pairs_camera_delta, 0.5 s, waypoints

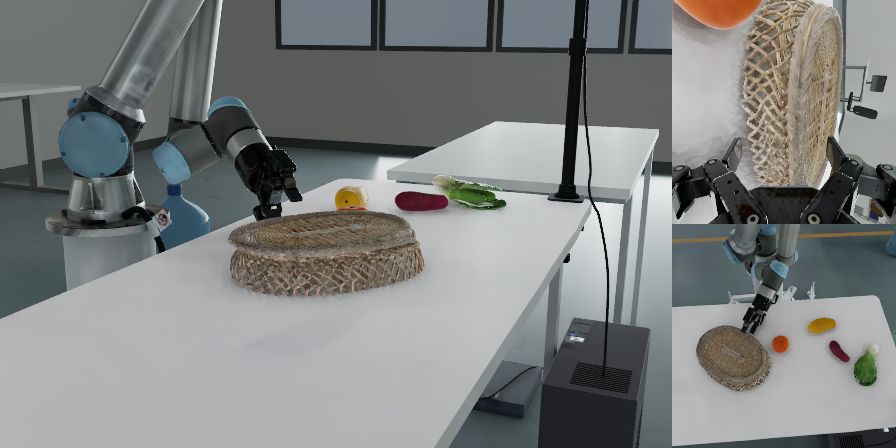R -74 -5 1301, 43 66 -61, 25 -74 -63, 88. Camera 363, 0 -97 -24

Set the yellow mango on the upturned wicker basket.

position x=-2 y=-111 z=-25 rotation rx=+13.8 ry=-2.2 rz=+7.6 grip=+1
